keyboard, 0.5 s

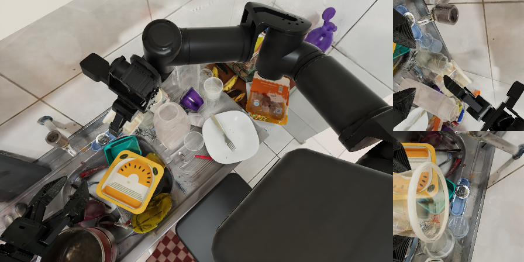R -220 586 230, -38 93 0, 47 19 86, 81. L -306 518 46, 28 41 87, 95 -26 -18, 63. Camera 925, 0 95 32, 100 0 0

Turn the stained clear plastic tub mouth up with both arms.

R> d49 f28 s116 k1 q28 x11 L> d88 f20 s17 k5 e23 l28 x35
